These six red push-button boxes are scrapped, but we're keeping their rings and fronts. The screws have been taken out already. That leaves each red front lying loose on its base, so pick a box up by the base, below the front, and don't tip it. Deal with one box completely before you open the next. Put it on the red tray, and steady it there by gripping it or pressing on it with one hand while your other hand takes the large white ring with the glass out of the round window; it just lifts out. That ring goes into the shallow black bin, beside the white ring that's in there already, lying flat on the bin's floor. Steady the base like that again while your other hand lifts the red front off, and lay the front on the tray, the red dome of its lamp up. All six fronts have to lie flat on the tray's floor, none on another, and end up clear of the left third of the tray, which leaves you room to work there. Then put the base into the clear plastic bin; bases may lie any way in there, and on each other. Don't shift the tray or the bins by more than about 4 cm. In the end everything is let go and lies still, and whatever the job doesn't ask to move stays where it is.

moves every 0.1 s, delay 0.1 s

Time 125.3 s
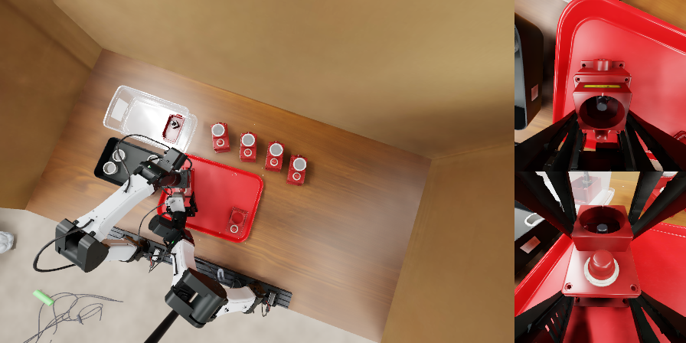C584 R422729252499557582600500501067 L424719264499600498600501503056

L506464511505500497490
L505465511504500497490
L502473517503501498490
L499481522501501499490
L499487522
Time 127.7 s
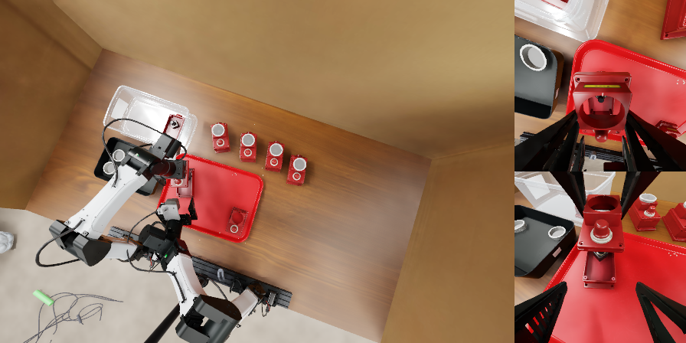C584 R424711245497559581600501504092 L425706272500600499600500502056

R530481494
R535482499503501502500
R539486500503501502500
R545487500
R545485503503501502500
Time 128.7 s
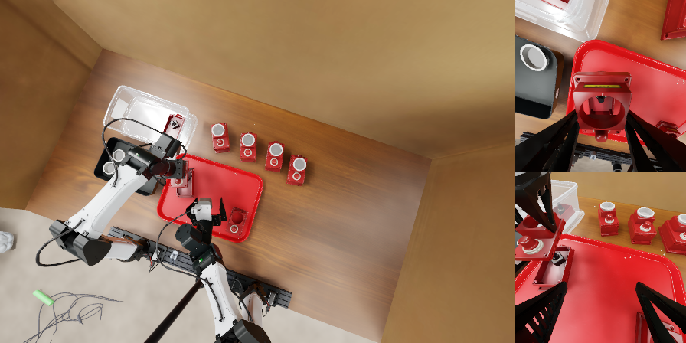C584 R455706247500558582600502499092 L424706272500600499600500502056

R538490505503501501500
R539490506503500501500
R534490504503500500500
R533489504503500500500 L508500499
R535489505504500500500 L515500498500501500490
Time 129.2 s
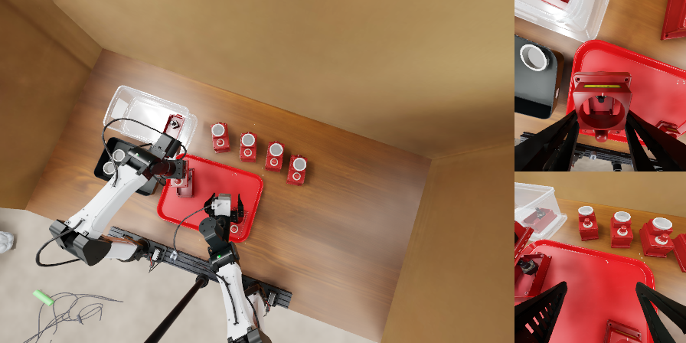C584 R471705251504558581600501495092 L424706272500600499600500502056

R532490504504500501500 L516501497
R531491503504500500500 L527501496501502500490
R532491503503500500500 L536501497502503500490
R530490503503500500500 L536501498502503500490
R529489506504500500500 L537502498502503500490
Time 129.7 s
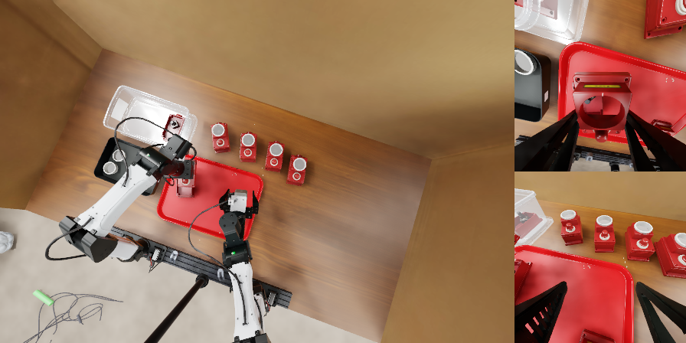C584 R486704255507558581600501491092 L434706272500600500600500496056

R528487509504499500500 L539502499502503500490
R529485512505500500500 L541502499502503500490
R532485513505500500500 L542503496502503501490
R533483515505500500500 L542503495502503501490
R532480515506500500500 L539502495503503501490
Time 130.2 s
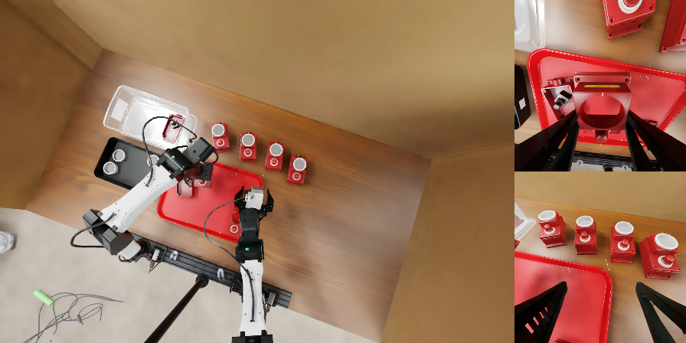C584 R500704257510559580599500488093 L450707271501600501599499488056

R532480515506499500500 L538502491503503501490
R534481515506499500500 L538502488503503501490
R535481515506500499500 L538502486503503501490
R537481514505500499500 L537502482503503501490
R538481514505500499500 L536503480504503501490
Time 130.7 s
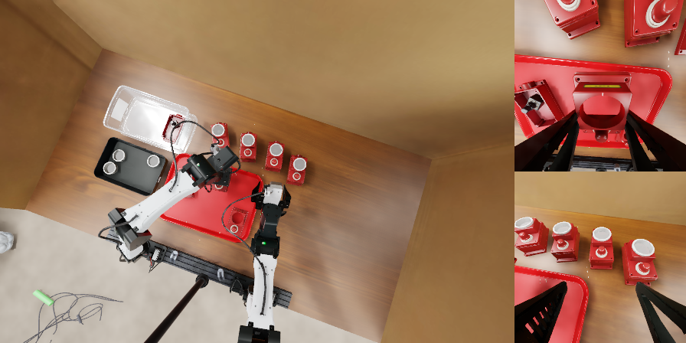C584 R515703261512558580599501484093 L467708267502600503598498480056

R540482514505500499500 L535502479504503501490
R540485513504500499500 L534504478504503501490
R540486513504500499500 L533506479503503501490
R541485513504500498500 L533508479503503501490
R531486511505500498500 L530518480501502501490
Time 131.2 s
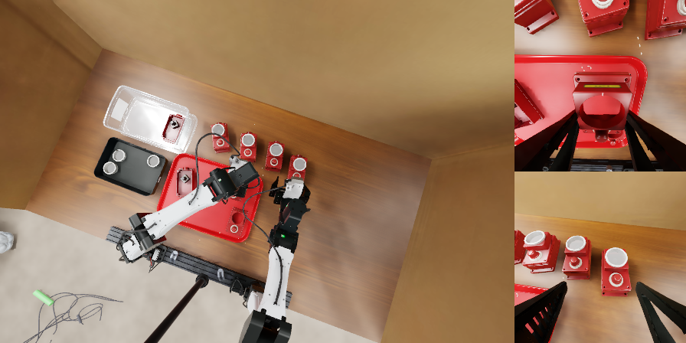C584 R533702266515558580598501481093 L482709258503600506596499472056

R521488508505500498500 L527527481498501500490
R513489507505499498500 L521529484497500501490
R511487508505500498500 L512532490496499501490
R511486509505500498500 L505531493496499501490
R509486509505501498500 L499529494495498502490
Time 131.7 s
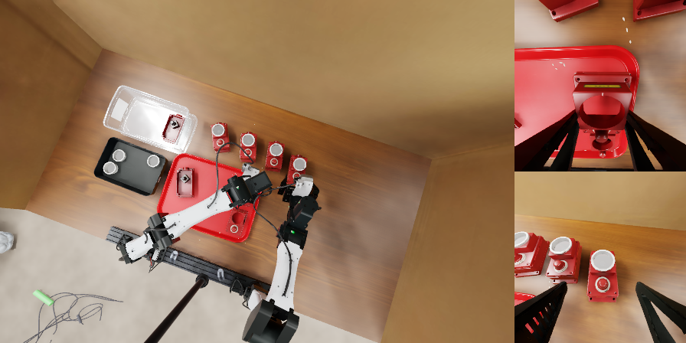C584 R540704267516558580598501480093 L490719253502600504595500469056

R509487508505501498500 L494531492494499505490
R508486506505501498500 L495525491495499504490
R506489504505501498500 L496519493496499503490
R505492502504501498500 L497512494498499502490
R504496500503501499500 L498510495
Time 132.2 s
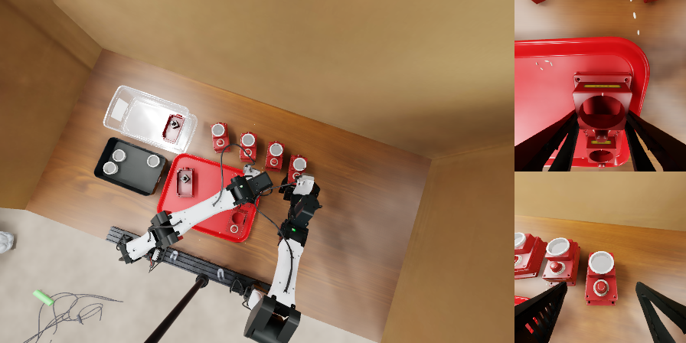C584 R541705269516558580598501480093 L490725252499600501595501469056

R503500498 L498510496
R503501497501501500500 L497510495
R502504495 L497510495
R501507493 L497511495
R501506493 L497511495
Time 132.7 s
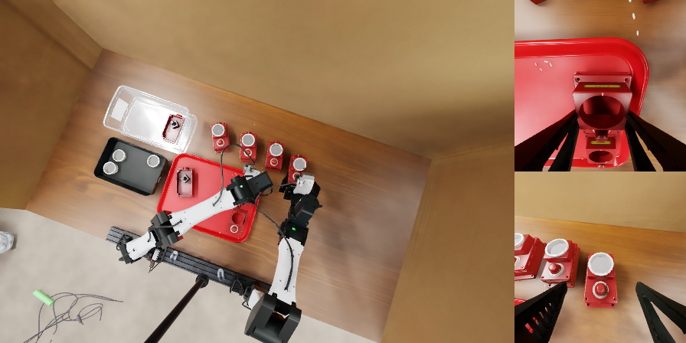C584 R541706269516557581598500480093 L490725252500600501595500469056

R501505493 L497510495
R501502494 L497510495
R502500495 L497510495
R502501495 L497510495
R502500495 L497510495
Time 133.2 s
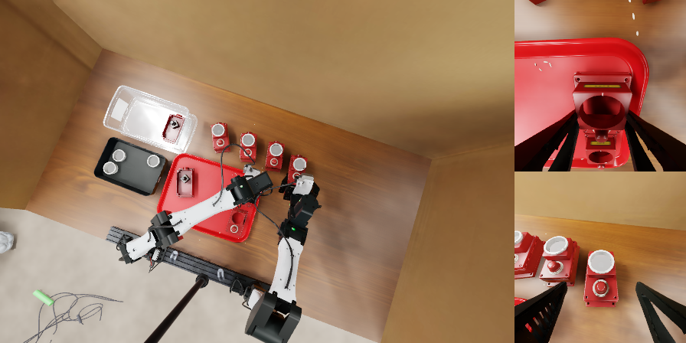C584 R541707269516557580598501480093 L490725252500600501595501469056

R501500495 L498509495
R501500495 L499506496
R501500495 L500502498
R501500495
R501500495
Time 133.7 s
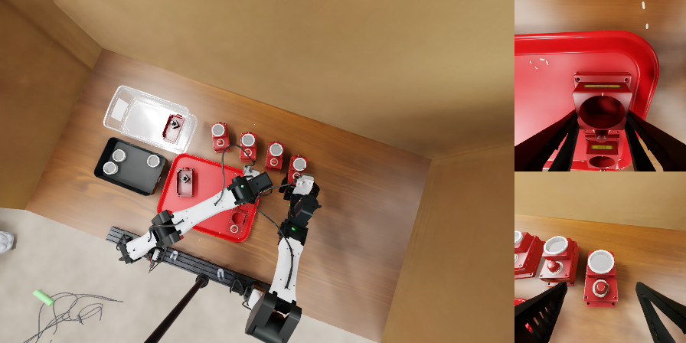C584 R541707269516557580598501480093 L489728252498600500595502469056

R502499496 L501501498
R502496497 L501501498
R501495499
R500495499
R500494500
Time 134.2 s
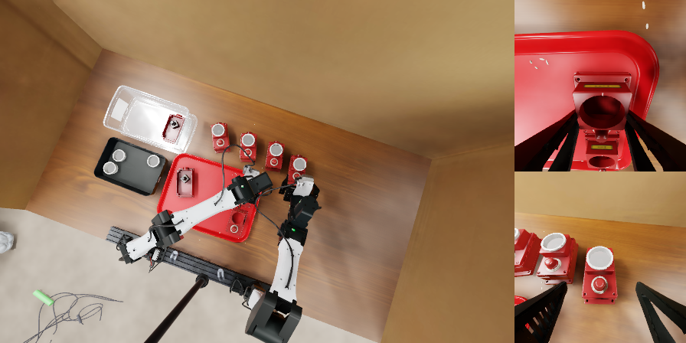C584 R541709268517558580598501479093 L489728252498600499595502469056

R500495500
R500494500
R500494500
R500494500
R500494500
R500494500
R500494500
R500495500
R500494500
R500495500
R500496500
R500496500
R500496500
R500496500 L500500500500500499519
